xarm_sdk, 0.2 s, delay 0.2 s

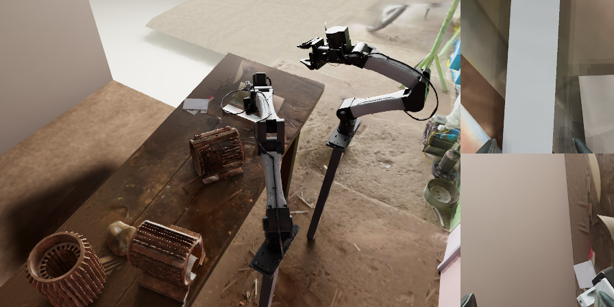R 256 -343 290, 91 -22 -36, -36 6 -93, 60. L 402 -217 17, 43 -38 -82, -67 -74 -1, 37. Camera -186 859 1093, 37 -56 -75, -84 -54 -1
right.set_servo_cartesian([256.4, -343.5, 289.5, -111.2, -1.5, -102.8])
right.set_gripper_position(515)
left.set_servo_cartesian([402.2, -217.4, 17.3, -179.3, -35.4, -42.5])
left.set_gripper_position(324)

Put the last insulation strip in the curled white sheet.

right.set_servo_cartesian([256.5, -343.2, 289.5, -111.2, -1.5, -102.7])
right.set_gripper_position(519)
left.set_servo_cartesian([375.7, -184.9, 95.5, -179.7, -35.8, -42.3])
left.set_gripper_position(327)
